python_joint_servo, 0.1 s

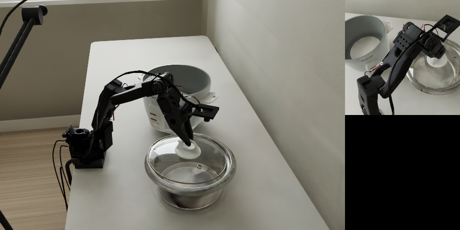R joints 26 22 -49 89 93, 261 -120 158, 37 -22 -90, -38 -92 7, 8. Camera 206 -766 661, 2 83 -56, 100 -2 0
arm.servo_j([0.448, 0.388, -0.852, 1.548, 1.631])
arm.gripper.move(0.008)

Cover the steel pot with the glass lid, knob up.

arm.servo_j([0.434, 0.398, -0.943, 1.581, 1.631])
arm.gripper.move(0.000)
